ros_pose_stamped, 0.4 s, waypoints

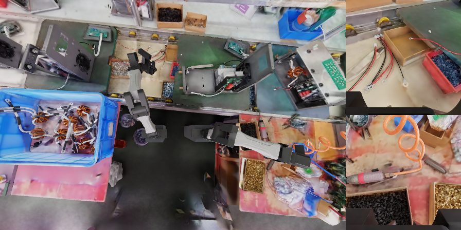R -91 -501 217, -6 -62 -78, -100 4 4, 30. L 505 206 89, 60 -59 -55, -63 -76 14, 52. Camera 40 84 898, 12 -4 -99, 0 -100 4
right_pose: {position: {x: -0.0914, y: -0.5010, z: 0.2171}, orientation: {x: 0.659, y: -0.677, z: 0.212, w: 0.251}}
right_gripper: {position: 0.0302}
left_pose: {position: {x: 0.5054, y: 0.2060, z: 0.0888}, orientation: {x: 0.838, y: -0.267, z: 0.424, w: 0.216}}
left_gripper: {position: 0.0519}

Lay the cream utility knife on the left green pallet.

right_pose: {position: {x: -0.0915, y: -0.5010, z: 0.2172}, orientation: {x: 0.659, y: -0.677, z: 0.213, w: 0.251}}
right_gripper: {position: 0.0300}
left_pose: {position: {x: 0.6252, y: 0.2617, z: 0.0911}, orientation: {x: 0.741, y: -0.313, z: 0.539, w: 0.251}}
left_gripper: {position: 0.0518}
